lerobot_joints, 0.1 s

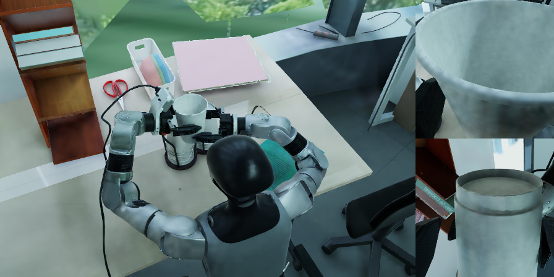R joints -47 -53 7 -23 -94 -41 -15, 294 -8 282, 37 93 -1, -92 37 15, 83. L joints -82 47 -19 11 -56 59 -67, 298 0 310, -5 -98 -22, -99 2 15, 78. Camera -391 246 1117, 58 -25 -77, -38 -92 1
{"right_j1.pos": -47.4, "right_j2.pos": -53.1, "right_j3.pos": 7.2, "right_j4.pos": -23.1, "right_j5.pos": -93.7, "right_j6.pos": -41.3, "right_j7.pos": -15.3, "right_grip.pos": 99, "left_j1.pos": -81.5, "left_j2.pos": 47.2, "left_j3.pos": -18.7, "left_j4.pos": 11.5, "left_j5.pos": -56.1, "left_j6.pos": 59.1, "left_j7.pos": -67.2, "left_grip.pos": 92}

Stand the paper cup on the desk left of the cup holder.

{"right_j1.pos": -47.4, "right_j2.pos": -53.1, "right_j3.pos": 7.2, "right_j4.pos": -23.1, "right_j5.pos": -93.7, "right_j6.pos": -41.3, "right_j7.pos": -15.3, "right_grip.pos": 100, "left_j1.pos": -76.1, "left_j2.pos": 51.6, "left_j3.pos": -17.6, "left_j4.pos": 10.8, "left_j5.pos": -54.4, "left_j6.pos": 55.0, "left_j7.pos": -68.9, "left_grip.pos": 84}
